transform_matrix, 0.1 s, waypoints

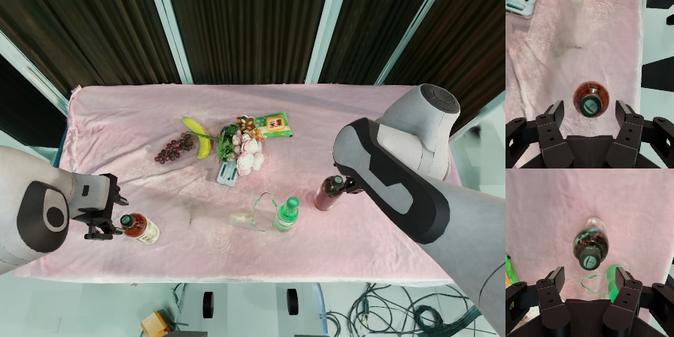R 513 -224 221, -1 20 -98, -100 -6 0, 60. L 386 331 218, 2 -21 -98, -100 -7 -1, 61. Camera 223 0 909, 40 1 -92, 3 -100 0
right matrix: 0.055 -0.998 -0.013 0.513 -0.977 -0.057 0.204 -0.224 -0.204 0.002 -0.979 0.221; gripper: 0.060
left matrix: 0.068 -0.998 0.020 0.386 -0.975 -0.070 -0.210 0.331 0.210 -0.005 -0.978 0.218; gripper: 0.061

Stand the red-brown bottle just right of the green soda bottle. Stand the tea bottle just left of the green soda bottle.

right matrix: 0.059 -0.998 -0.016 0.512 -0.977 -0.061 0.205 -0.227 -0.206 0.003 -0.979 0.197
left matrix: 0.063 -0.998 0.013 0.385 -0.977 -0.065 -0.206 0.332 0.206 0.000 -0.979 0.195; gripper: 0.060
